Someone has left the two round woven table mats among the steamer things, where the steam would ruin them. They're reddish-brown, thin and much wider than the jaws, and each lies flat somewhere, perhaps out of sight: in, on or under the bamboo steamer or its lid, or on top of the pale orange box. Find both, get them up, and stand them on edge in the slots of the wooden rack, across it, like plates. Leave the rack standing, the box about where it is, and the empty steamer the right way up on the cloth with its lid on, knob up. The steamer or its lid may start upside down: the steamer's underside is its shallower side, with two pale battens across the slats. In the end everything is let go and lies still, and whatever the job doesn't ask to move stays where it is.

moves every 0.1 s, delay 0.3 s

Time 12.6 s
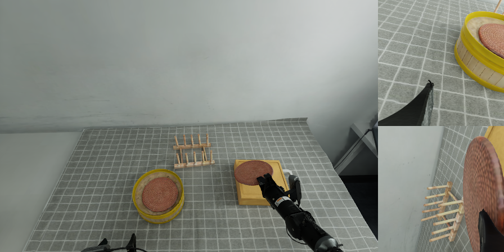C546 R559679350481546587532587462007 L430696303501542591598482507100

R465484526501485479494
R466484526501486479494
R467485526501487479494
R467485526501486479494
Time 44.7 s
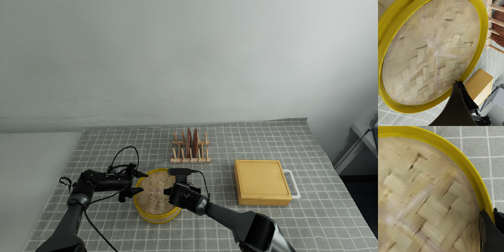C546 R485705352501586551600498500006 L447682349557572540533435569050

R504485499 L501469502503489491495
R507471499498501501494 L501470501503490491495
R508467498 L501476500502493493500
R519467496495504505494 L501478500502494494500
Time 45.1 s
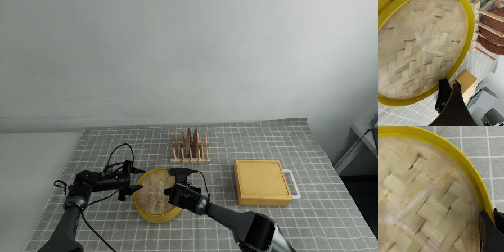C546 R485705352501586551600498500006 L447676350558567547520433572049

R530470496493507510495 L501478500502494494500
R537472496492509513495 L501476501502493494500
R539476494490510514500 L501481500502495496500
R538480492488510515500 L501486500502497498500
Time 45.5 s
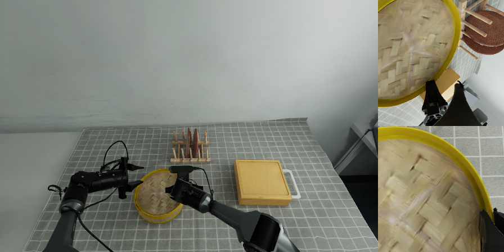C546 R487700351502588548600497501006 L447671351559562552508432573046

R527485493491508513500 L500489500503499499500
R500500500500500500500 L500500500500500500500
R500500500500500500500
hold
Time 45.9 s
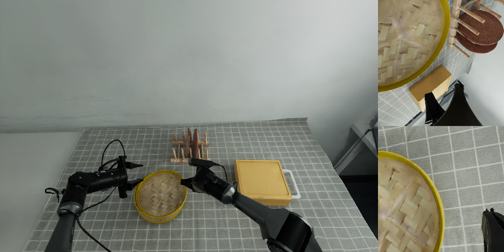C546 R502692349494593537599511487000 L447667351559559555500432573046

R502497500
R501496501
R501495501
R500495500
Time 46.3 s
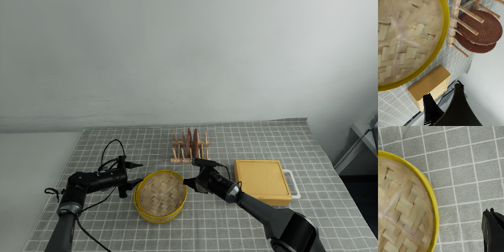C546 R503692348494593535599511487000 L447667351559559555500432573046

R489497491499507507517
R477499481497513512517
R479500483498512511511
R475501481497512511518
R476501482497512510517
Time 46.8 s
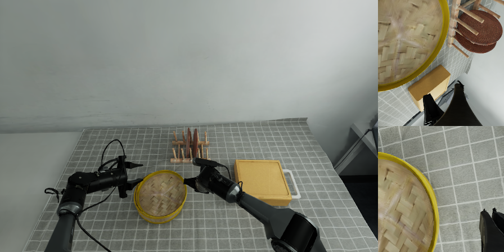C546 R503692348494593535598512485005 L447667351559559555500432573046

R476501481497513510509
R482501486498509508500
R485501489498507507517
R486502490498506506517
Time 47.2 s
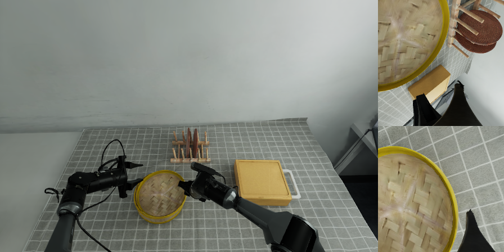C546 R496693341488593534592523469032 L447667351559559555500432573046

R486501490498506505509
R487502490498506505500
R489502491498505504500
R489502492498504504500
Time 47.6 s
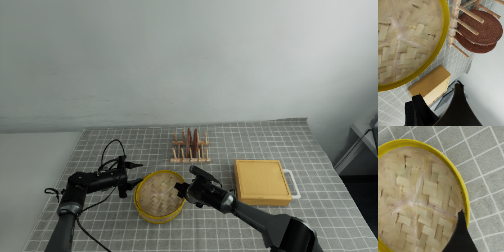C546 R491693338484593533587529461049 L447667351559559555500432573046

R489503492498504504500
R489504492498504504500
R491504494498503503500
R494504496
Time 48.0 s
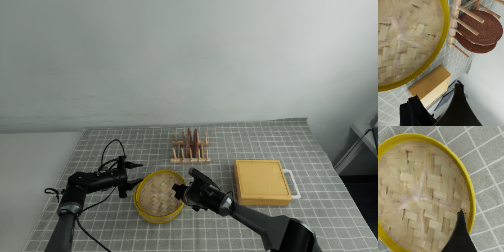C546 R489693336482593533584532456049 L447667351559559555500432573046

R496504497
R497504498
R497503498
R497503498
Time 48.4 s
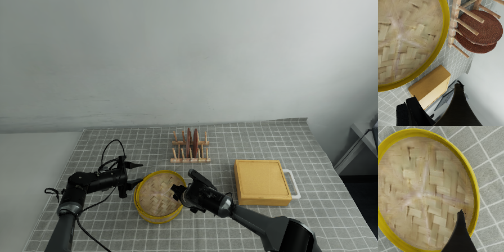C546 R487693335480593533581534453049 L447667351559559555500432573046

R498502499
R498501499
hold
hold
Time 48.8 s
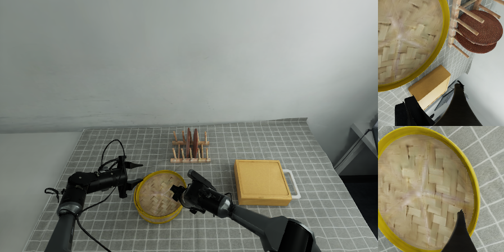C546 R486694334481593532581533452049 L447667351559559555500432573046

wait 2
R496509503
R493520506501499499500
R491526507
R492527508
R495521507501499499495
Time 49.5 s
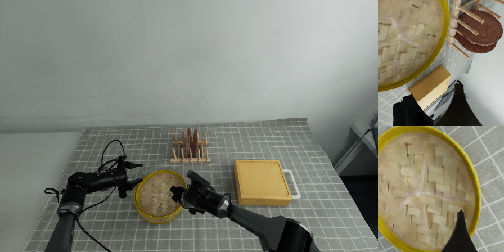C546 R485695334480593532581534452049 L447667351559559555500432573046

R498516507501500499495
R501509505501500499494
R503505504
R504502503
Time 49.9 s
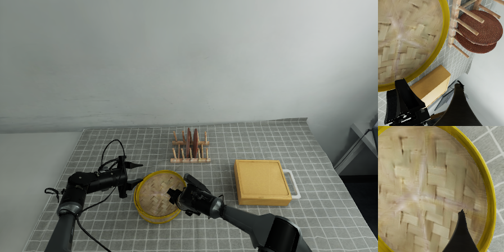C546 R482703336480593531581533453046 L447667351559559555500432573046

R504501502
R504501502
R504501502
R503501501
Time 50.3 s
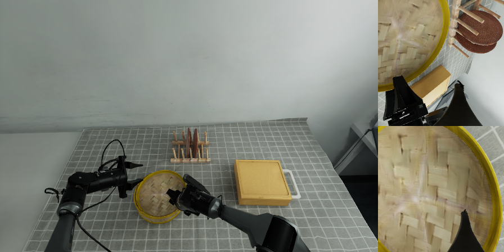C546 R481705336480593531581534453042 L447667351559559555500432573046

hold
hold
hold
hold
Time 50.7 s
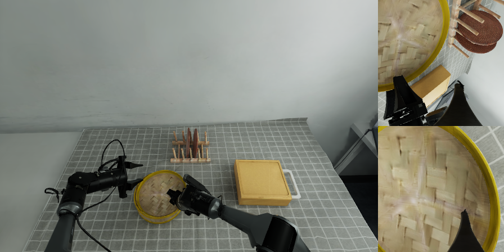C546 R482705337481593532582533453042 L447667351559559555500432573046

R500500500500500500460
R500500500500500500460
R501500500500500500473
R500500501500500500491
R500499500500500500491
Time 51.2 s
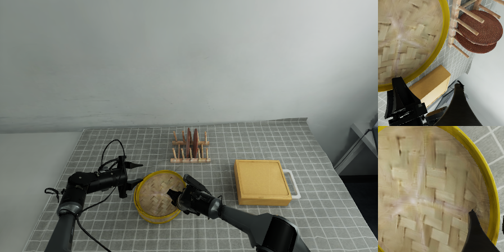C546 R482705336481593532582533453019 L447667351559559555500432573046

R500499501500500500491
R500495501
R500490500
R500478500
R499467500
R498470501
